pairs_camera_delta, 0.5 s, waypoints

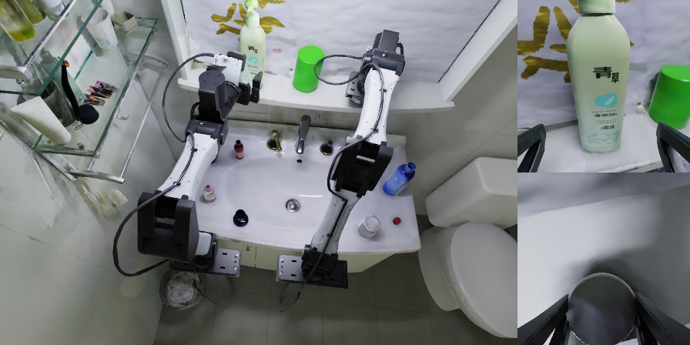R 313 -241 899, 12 0 99, 97 24 -12, 55. L -45 -276 793, 35 -77 53, 94 32 -16, 98. Camera 1031, 2 -48 -88

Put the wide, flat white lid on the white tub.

R: position x=+27 y=+36 z=-53 rotation rx=-2.1 ry=+9.5 rz=+25.7 grip=-35 | L: position x=+0 y=+0 z=+0 rotation rx=+0.2 ry=-0.1 rz=+0.0 grip=+1
